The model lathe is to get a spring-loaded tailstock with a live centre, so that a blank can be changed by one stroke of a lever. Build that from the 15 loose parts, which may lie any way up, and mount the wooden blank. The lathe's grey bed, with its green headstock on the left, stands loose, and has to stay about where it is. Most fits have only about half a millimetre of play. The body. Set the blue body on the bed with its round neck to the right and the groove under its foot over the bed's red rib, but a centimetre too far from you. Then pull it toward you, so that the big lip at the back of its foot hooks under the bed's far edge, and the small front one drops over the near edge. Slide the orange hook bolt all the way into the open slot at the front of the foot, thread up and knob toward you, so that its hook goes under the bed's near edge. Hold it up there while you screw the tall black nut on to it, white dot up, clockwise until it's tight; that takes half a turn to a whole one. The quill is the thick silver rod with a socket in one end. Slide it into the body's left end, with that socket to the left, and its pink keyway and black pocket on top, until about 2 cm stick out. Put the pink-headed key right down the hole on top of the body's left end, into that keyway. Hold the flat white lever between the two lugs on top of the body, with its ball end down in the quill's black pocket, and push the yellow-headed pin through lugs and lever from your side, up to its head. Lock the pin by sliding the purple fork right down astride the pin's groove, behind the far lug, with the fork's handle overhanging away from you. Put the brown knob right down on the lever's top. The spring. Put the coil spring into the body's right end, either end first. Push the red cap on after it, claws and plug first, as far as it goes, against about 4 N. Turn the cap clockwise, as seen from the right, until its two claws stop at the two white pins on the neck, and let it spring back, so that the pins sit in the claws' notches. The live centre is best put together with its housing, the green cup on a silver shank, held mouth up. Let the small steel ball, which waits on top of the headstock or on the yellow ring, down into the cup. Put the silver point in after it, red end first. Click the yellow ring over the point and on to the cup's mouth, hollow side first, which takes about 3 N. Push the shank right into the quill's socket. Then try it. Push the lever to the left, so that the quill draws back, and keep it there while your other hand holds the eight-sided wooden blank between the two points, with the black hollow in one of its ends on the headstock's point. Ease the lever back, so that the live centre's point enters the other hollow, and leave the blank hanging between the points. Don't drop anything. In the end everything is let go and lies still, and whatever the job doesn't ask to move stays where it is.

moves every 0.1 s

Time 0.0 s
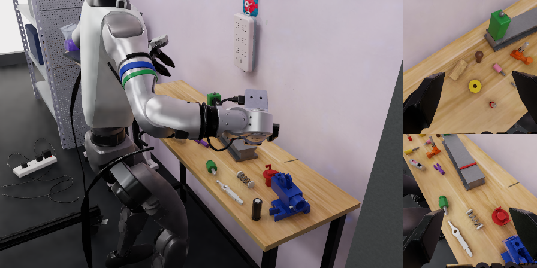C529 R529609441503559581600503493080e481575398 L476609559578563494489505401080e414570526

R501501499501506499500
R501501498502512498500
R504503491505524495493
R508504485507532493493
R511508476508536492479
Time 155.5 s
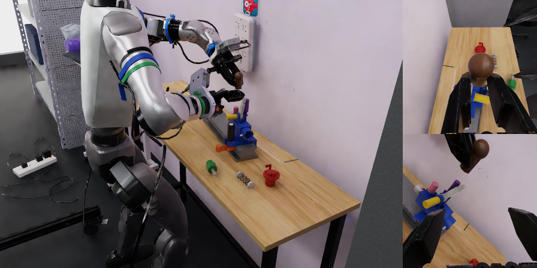C529 R522599470571518568561437452078e484573398 L529594484544555429414505450018e465565532

L518504481520521513490
L512512494520515513490
L506515505513507509490
L505511506507503504490
L505503505
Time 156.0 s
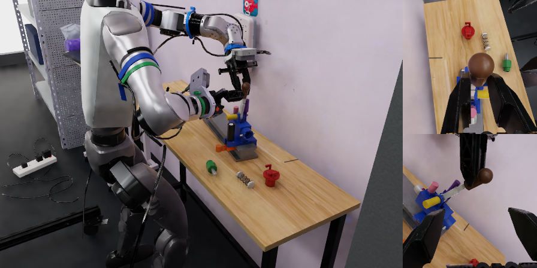C529 R522599470571518568561437452078e484573398 L531600482521575437405499467018e479558523

L505496500
L506493499
L506493499
L506492499
L505492499
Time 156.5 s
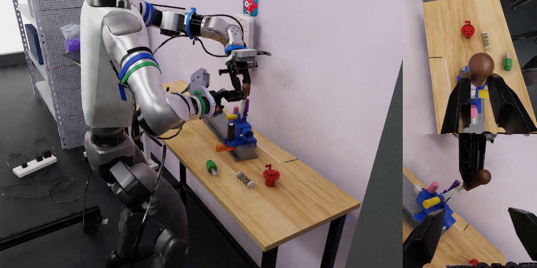C529 R522599470571518568561437452078e484573398 L532600482521575438405500468018e480558523

L505493499
L504494499
L503496499
L501497499
hold
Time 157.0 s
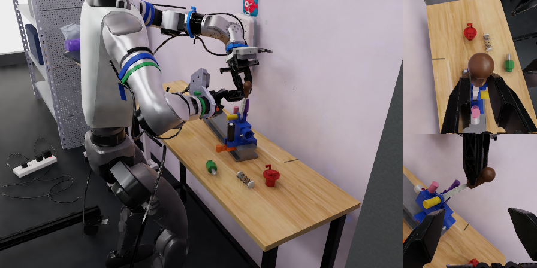C529 R522599470571518568561437452078e484573398 L533599482522575437405501467018e480557522

hold
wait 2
R501500500497502496500
R501500499494503492500
R503503499487506484500
R505505498482508478500
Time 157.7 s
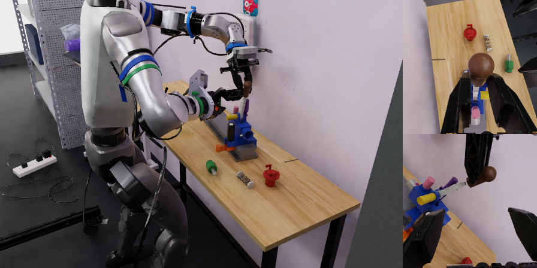C529 R523599470575516564554430454078e484575399 L533599481522575437405501468018e480557522

R508508497479510474500
R511512494477511472500
R512513494477511472500
R513514494476510472500
R512513494476510472500
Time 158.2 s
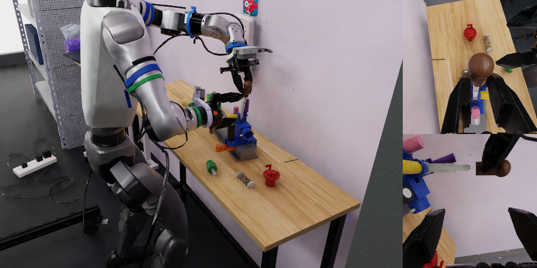C529 R527604469588501547514404477078e484583410 L533599481522575437405501468018e480557522

R511511494476510472500
R508507496479509475500
R506504496481508477500
R503501498485505482500
R501500499489504487500
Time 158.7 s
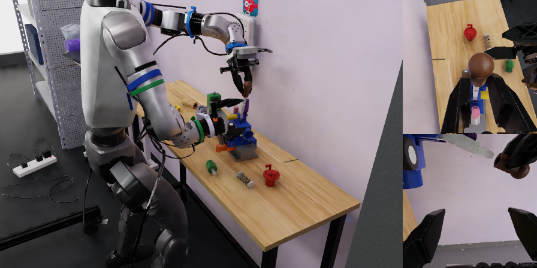C529 R530608468592485538483402503078e482588419 L533599482522575437405501468018e480557523

R501498500494501492500
R500498501497500495500
R500498502498499497500
R500498502
R499498503
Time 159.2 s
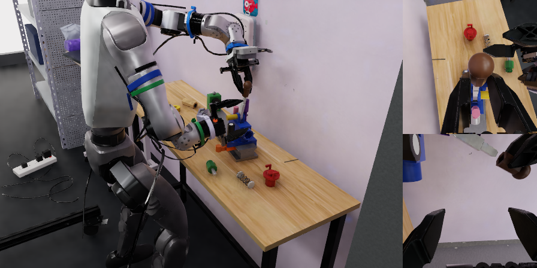C529 R531608467591483537479403507078e482589420 L533599482522575437405501468018e480557523

R499498503
R499499502
R499499502
hold
hold
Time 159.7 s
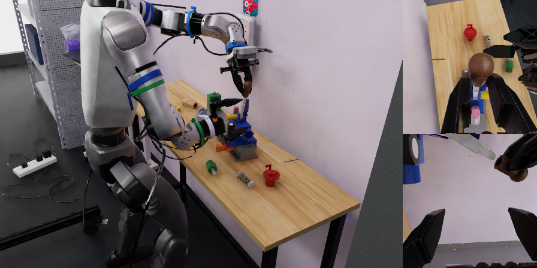C529 R530607468591482538477403508078e482589420 L533599482522575437405501468018e480557523

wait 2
L500500500500497499490
L501500500500494498490
L501501500501487497490
L499502499501483496490
L499501499501481496490
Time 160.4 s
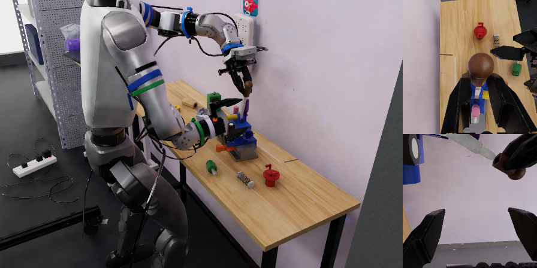C529 R530607468591482538477403508078e482589420 L534599482535575444412507453018e477560525

L499500498501481495490
L500499499501480495490
L499500499501481495490
L499499498500481495490
L500500499501481495490
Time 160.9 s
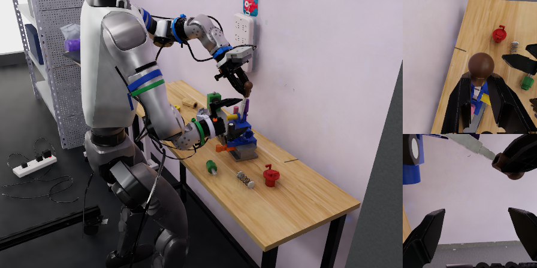C529 R530607468591482538477403508078e482589420 L534599483556572459430515430018e474567524

L500499500501481496490
L500500501501482496490
L499501501501483496490
L498501501502484496490
L498501501502488497490
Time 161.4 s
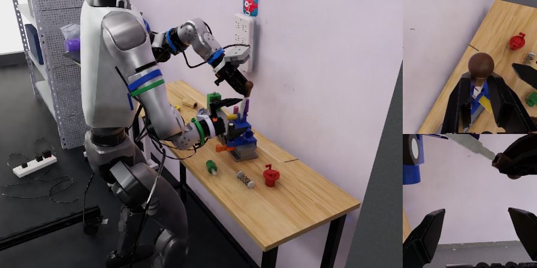C529 R530607468591482538477403508078e482589420 L534599483569568477452520415018e472575517

L498501501501492498490
L498502500501497499490
L498502498
L498502496
L498502496
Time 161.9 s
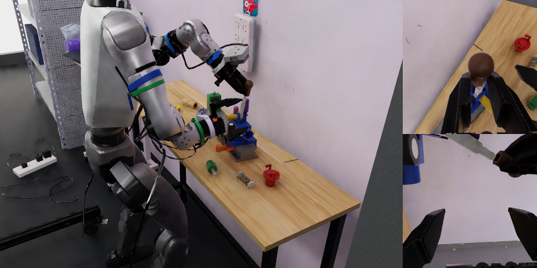C529 R530607468591482538477403508078e482589420 L535599484571568482457522413018e471577514

L498502497
L498502496
L498502497
L499502499
hold
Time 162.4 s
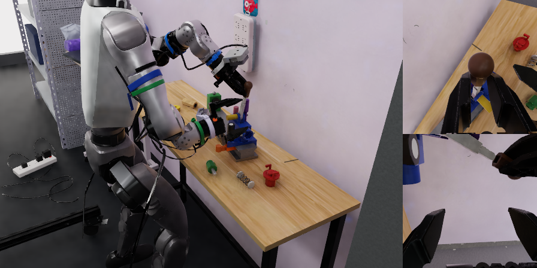C529 R530607468591482538477403508078e482589420 L534599483571568481456522413018e471577514

hold
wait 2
L500501500
L499502500499501500490
hold
hold
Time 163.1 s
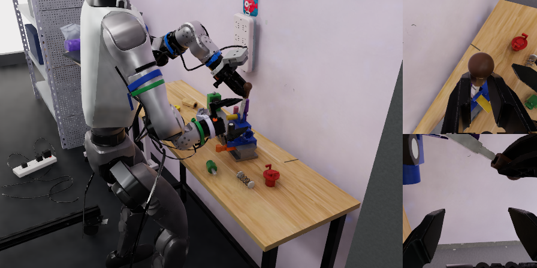C529 R530607468591482538477403508078e482589420 L534600483571568480455521413018e471577515

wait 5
L500499501
L500499501500501501490
hold
hold
hold
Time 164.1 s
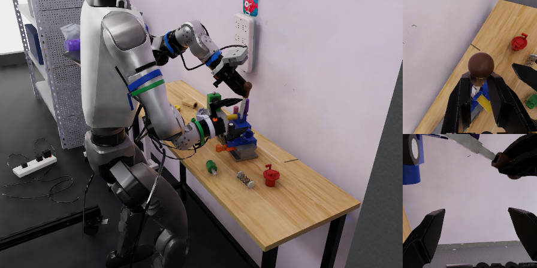C529 R530607468591482538477403508078e482589420 L534599483571568479454521414018e471577515

hold
L500501501
hold
L499503501
L499505501
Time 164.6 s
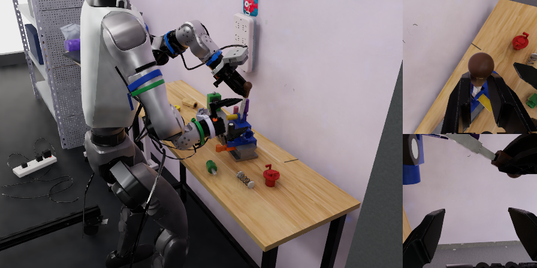C529 R530607468591482538477403508078e482589420 L534600484570568480454521414018e471577515

L499508502
L499509502
L499508502
L499508502
L499509502e497498507
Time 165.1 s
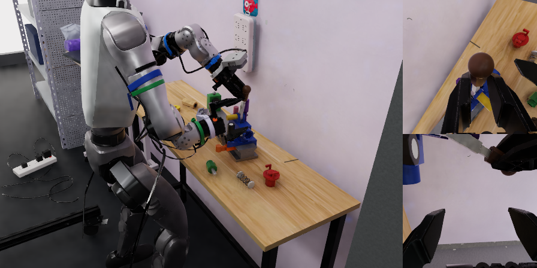C529 R530607468591482538477403508078e482589420 L533603485570568479454521414018e469577517

L500508502e498498507
L499508501500501501490
L499507500
L499506500
L500503500
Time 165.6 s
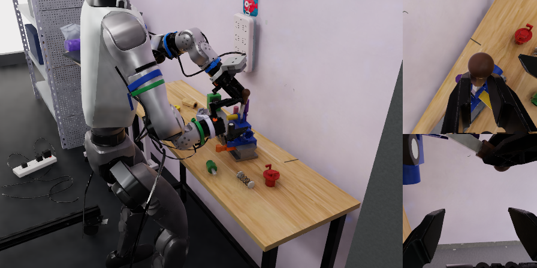C529 R530607468591482538477403508078e482589420 L533605485570568479453521414018e468577519

L499503500
L499503501
L499502501
L499503501
L499502502
